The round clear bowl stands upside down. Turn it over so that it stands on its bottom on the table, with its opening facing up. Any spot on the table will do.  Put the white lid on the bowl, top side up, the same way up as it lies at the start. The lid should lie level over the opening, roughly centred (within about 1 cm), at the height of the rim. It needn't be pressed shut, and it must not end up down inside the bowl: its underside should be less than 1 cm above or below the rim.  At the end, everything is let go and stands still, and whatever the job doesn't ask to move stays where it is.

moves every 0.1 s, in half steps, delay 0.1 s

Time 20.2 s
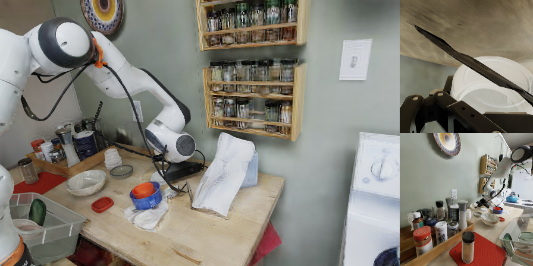C522 R453627500464549579409500459086e417503402

hold
R502500494
R505500491
R507500483497500497514
R511502476495500496500
R513502468493500496500
R511500462491498495500
R513496448483498493500
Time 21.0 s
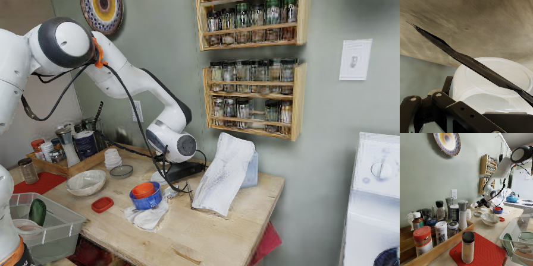C522 R456628499465550579409500459088e417503401

R514488435476498491500
R519462424466500486500
R519436418459500484500
R513396425454512487500
R505366433451522490500
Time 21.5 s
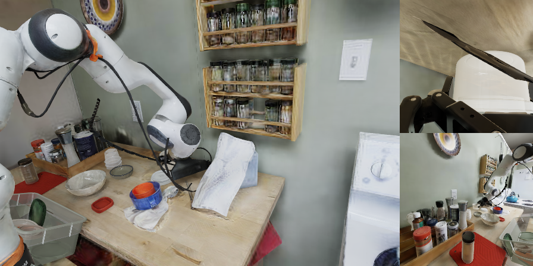C522 R462625489468566569409500458088e413497397

R489368437447544497500
R476390439446556501500
R470422446458554503500
R466456443459556505500
R476480447465548505500
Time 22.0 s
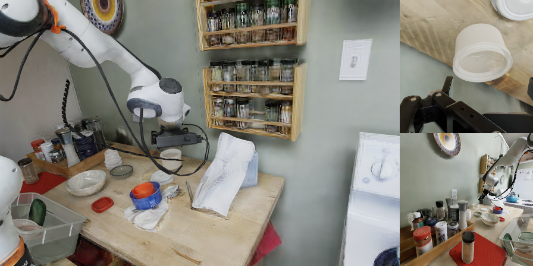C522 R461607483485584552402492484088e402485386

R480490445462552504500
R484490454468548501500
R480492455464552502500
R480490461470548502500
R477494458464554502500
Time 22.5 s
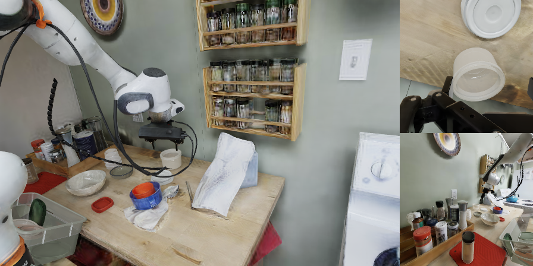C522 R459608476495594533402489515088e397482383

R479494463471546500500
R475522456464554502500
R472548451457562504500
R478578454462556504500
R489596466467546499500
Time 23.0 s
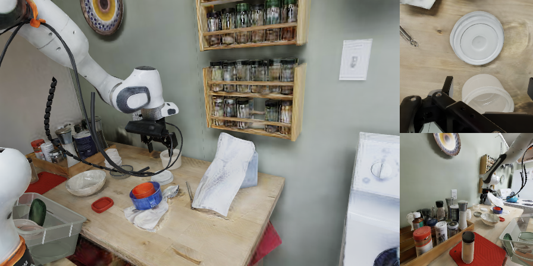C522 R454614468498599512412493548088e394483386

R501584482476532495500
R507566491483524495500e495538555
R505534504490516497500e501524534
R501512511496510499500
R503496511500508500500
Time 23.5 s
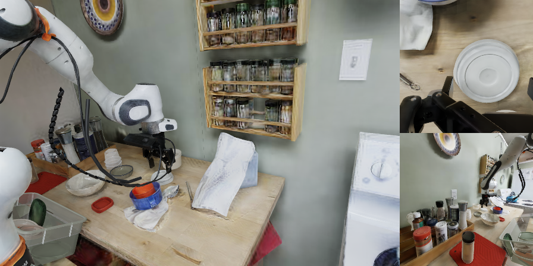C522 R454627465500600500419500559088e392489395

R502490509500506500500
R500490506
R498492506
R496492505
R498494501
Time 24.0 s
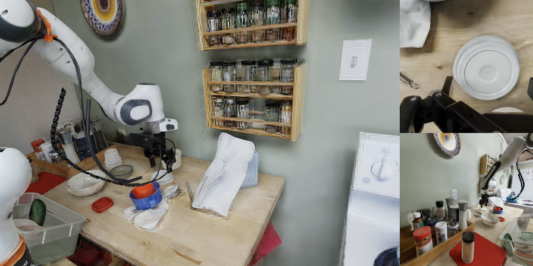C522 R454627466500600500420500561088e392490395

R498496499
R499496498
R499496498
R499496498
R499496498
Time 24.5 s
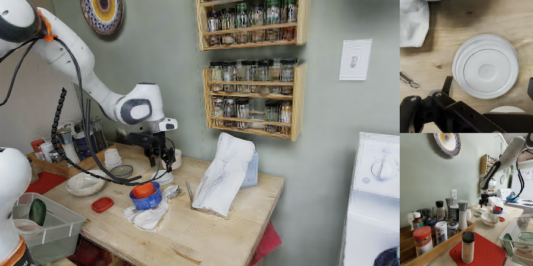C522 R454626466501600500421501561088e392489395

R498496499
R498498499
hold
hold
hold
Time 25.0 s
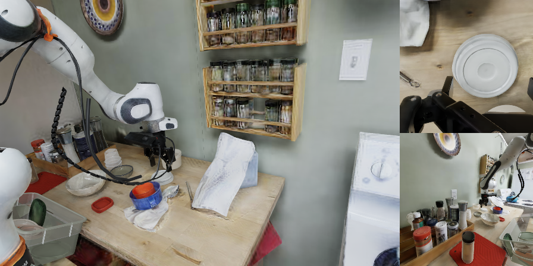C522 R454626466500600500421500561088e392489395

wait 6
R501508498
R503516497
R504522499
R506528502
R507530504
R509534507
R509538507
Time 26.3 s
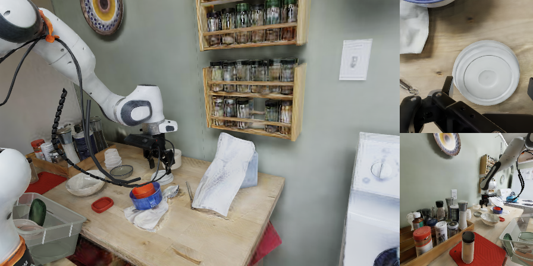C522 R453629464499600498421500561088e393490396

R509540507
R507538506
R507534504
R509526507
R510520507
